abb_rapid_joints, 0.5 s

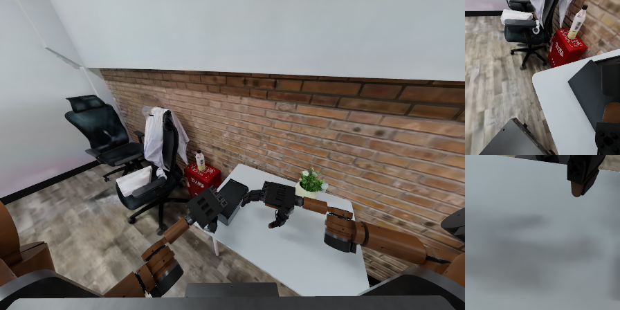R joints 104 -71 47 95 -18 -2 -137, 455 -160 101, -19 13 -97, -87 -48 11, 132, tips -93 -52 164, -167 -193 133, -142 -215 130, -37 -90 43, -19 -109 34. L joints -69 -111 -71 97 -134 -17 6, 502 83 72, 35 7 -93, 92 -20 33, 0, tips -93 89 131, -90 101 130, -44 75 94, -37 90 43, -18 109 36. Torso joints 500. Base. Camera 91 0 717, 82 -1 -57, -1 -100 0
T_ROB_R: MoveAbsJ [103.6,-71.1,46.8,95.2,-17.7,-2.0,-137.0], vmax, fine, tool0;
T_ROB_R: g_MoveTo 131.6;
T_ROB_R: Set_thumb [-93.2,-51.6,164.3];
T_ROB_R: Set_index [-166.5,-192.6,132.9];
T_ROB_R: Set_middle [-142.2,-215.2,130.3];
T_ROB_R: Set_ring [-36.8,-90.1,43.5];
T_ROB_R: Set_little [-19.1,-109.1,34.2];
T_ROB_L: MoveAbsJ [-68.8,-111.4,-71.4,97.4,-133.7,-17.2,5.9], vmax, fine, tool0;
T_ROB_L: g_MoveTo 0.0;
T_ROB_L: Set_thumb [-93.3,89.0,130.8];
T_ROB_L: Set_index [-90.4,101.4,129.9];
T_ROB_L: Set_middle [-43.7,74.7,94.0];
T_ROB_L: Set_ring [-36.9,90.4,42.6];
T_ROB_L: Set_little [-18.2,109.0,35.5];
Set_torso [500.1];
Set_base [0.0,0.0,0.0];

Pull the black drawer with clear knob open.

T_ROB_R: MoveAbsJ [102.2,-73.8,48.5,89.9,-17.7,2.9,-139.2], vmax, fine, tool0;
T_ROB_R: g_MoveTo 131.0;
T_ROB_R: Set_thumb [-93.1,-50.9,164.7];
T_ROB_R: Set_index [-166.6,-192.7,132.9];
T_ROB_R: Set_middle [-142.2,-215.2,130.4];
T_ROB_R: Set_ring [-36.9,-90.2,43.4];
T_ROB_R: Set_little [-19.2,-109.3,34.2];
T_ROB_L: Set_thumb [-93.4,89.0,130.9];
T_ROB_L: Set_index [-90.5,101.6,130.1];
T_ROB_L: Set_middle [-43.8,74.7,93.8];
T_ROB_L: Set_ring [-37.3,90.7,42.0];
T_ROB_L: Set_little [-18.1,109.0,35.8];
